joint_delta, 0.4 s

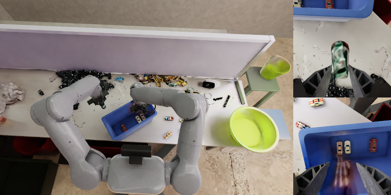R joints 34 -85 -44 -92 -3 -45 37, 380 11 224, -1 0 -100, -50 87 0, 50. L joints 133 64 -96 -95 -23 -26 -36, 427 294 214, 4 3 -100, -61 79 0, 30. Camera -13 -34 1224, 44 1 -90, 5 -100 1

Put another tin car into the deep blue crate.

R593697428331465525516499 L419569403346382625449470
